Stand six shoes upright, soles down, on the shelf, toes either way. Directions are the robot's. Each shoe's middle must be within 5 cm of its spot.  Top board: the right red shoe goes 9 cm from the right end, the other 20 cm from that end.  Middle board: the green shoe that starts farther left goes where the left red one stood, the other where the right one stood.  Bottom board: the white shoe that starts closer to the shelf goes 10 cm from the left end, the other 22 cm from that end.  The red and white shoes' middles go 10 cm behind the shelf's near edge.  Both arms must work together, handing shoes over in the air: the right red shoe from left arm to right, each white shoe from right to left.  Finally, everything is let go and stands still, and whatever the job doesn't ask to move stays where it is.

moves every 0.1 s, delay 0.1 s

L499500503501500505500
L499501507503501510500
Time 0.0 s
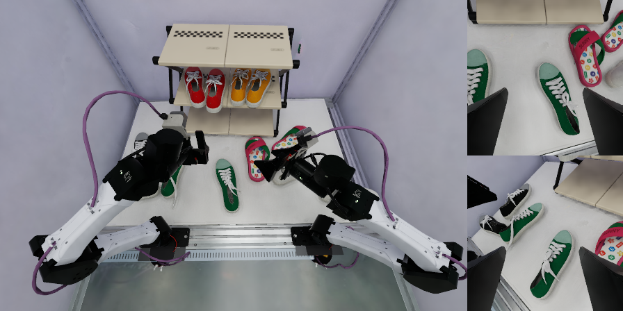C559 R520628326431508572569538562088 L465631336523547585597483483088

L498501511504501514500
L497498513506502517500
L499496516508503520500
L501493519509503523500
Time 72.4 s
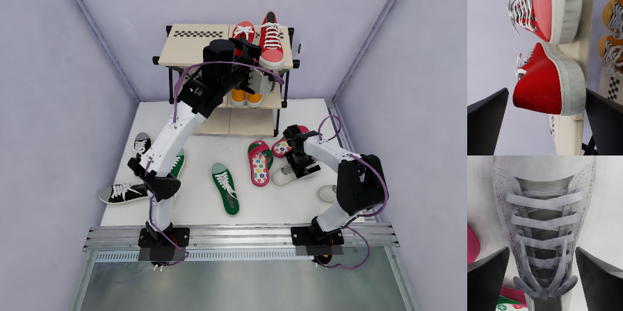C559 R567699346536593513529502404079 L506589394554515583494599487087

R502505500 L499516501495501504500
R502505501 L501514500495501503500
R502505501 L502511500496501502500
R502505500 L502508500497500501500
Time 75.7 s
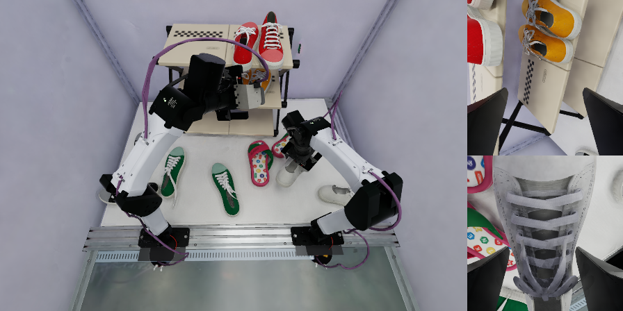C559 R560673341527593526572498431079 L495605367555548568517574434088

R476479499509472504490 L487515476475498485500
R477481498509472504490 L488513476475498485500
R477482498509473504490 L488512476475498485500
R476482498510473505490 L489512475475498485500
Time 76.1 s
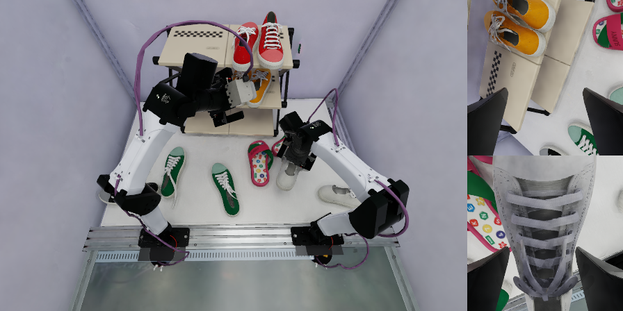C559 R555671339518593532587500451079 L492612364557557559528553420088

R475481499510472505490 L490512475475499485500
R474481499510472506490 L491513475475499485500
R474480500510472506490 L491515475474499485500
R473481500510472506490 L492516476474499486500
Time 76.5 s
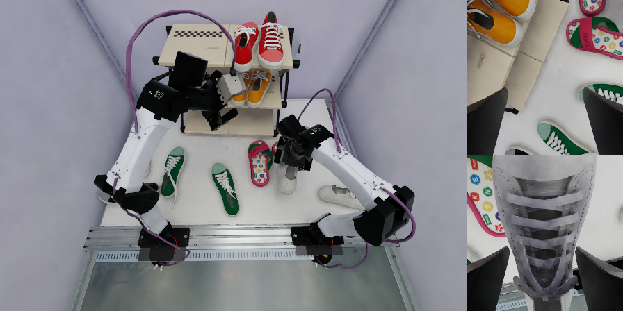C559 R550669337508593537597501475079 L488617361562562548538529412088

R473480499511472507490 L493514476474500486500
R472480499511472507490 L494513476474500486500
R472480499511472508490 L494513476474500485500
R471479499511472508490 L494514476473500486500
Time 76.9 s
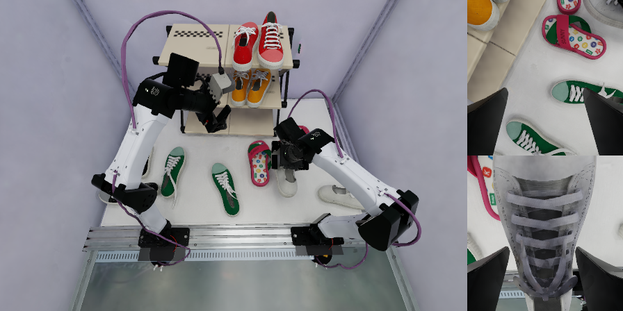C559 R546668335499592539600502496079 L486622358566565537544507410088

R470479499511472508490 L494513475473500486500
R470479499510472508490 L494509475474500485500
R470478499510471509490 L495511476473500485500
R470478499511471509490 L495511476473500485500
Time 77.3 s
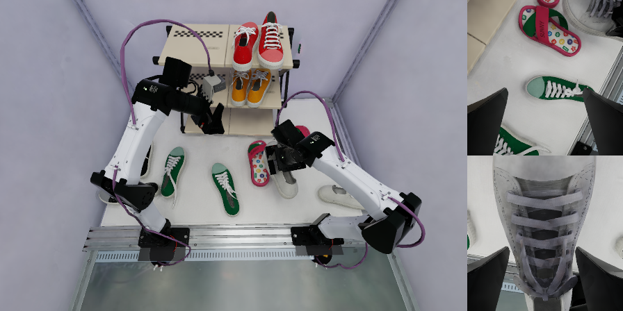C559 R541667332487592537597503524079 L483629355573565523548476416088

R469477499511471510490 L495509476474500485500
R468476498511471510490 L496509476474500484500
R468476497511471510490 L495508476473500484500
R467476497511471510490 L495507476474499484500
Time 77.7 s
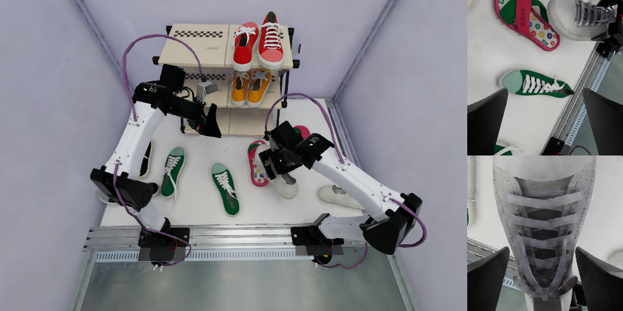C559 R536667329478592533588504548079 L480634353578561511548452427088

R466475497511471511490 L496505477474499484500
R466473498511471512490 L496506477474499484500
R466472499511471512490 L496505478474499483500
R465471499511472513490 L496506479474499483500
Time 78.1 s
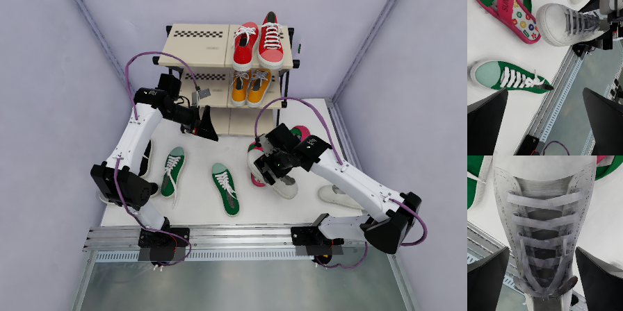C559 R532667327470591527574504568079 L478639350584554502545432443088

R464470499511472513490 L497507480473498483500
R462469499511472514490 L498507481473498483500
R461469500511473514490 L500508482472498483500
R464470501510477513490 L502509483474498484500
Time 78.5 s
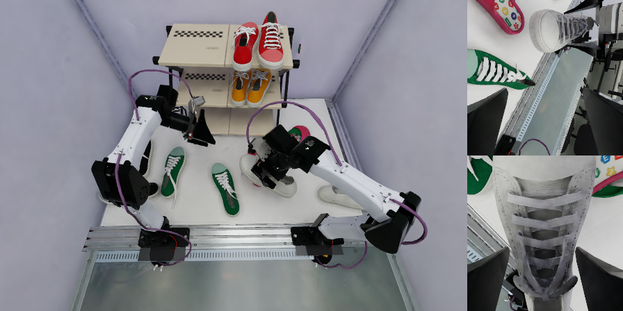C559 R528665324462590521556504583079 L476644346589545494540416462088

R467472502509481513490 L504509484475498485500
R471472504508486513490 L505505487480498487500
R474472504507489513490 L507501490486499488500
R474473505507491513490 L507498492490499490500
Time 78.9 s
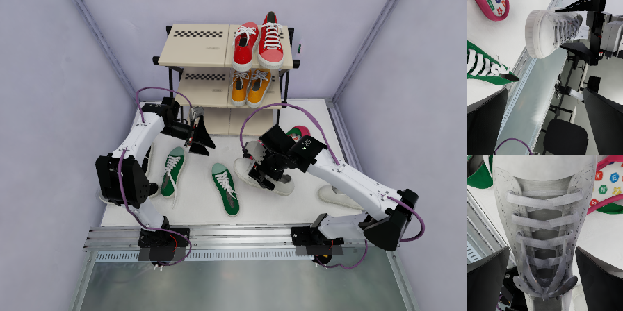C559 R525665323459590517545504589079 L477649343592537488535408481088

R475473504507491512490 L508498491492499491500
R476474503507492512490 L509497490493500491500
R476473503506492512490 L509495489494501491500
R476473503506493512490 L509492488496501491500
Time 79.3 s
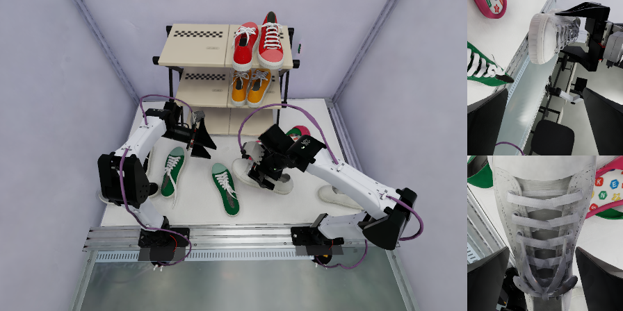C559 R524665323458590515541503591079 L478652343593535488533406489088

R477473503506494512490 L509489488498501492500
R478474503506494512490 L507488488498501492500
R479475502505495512490 L505485490500502493500
R479475503505496512490 L503485490500502493500
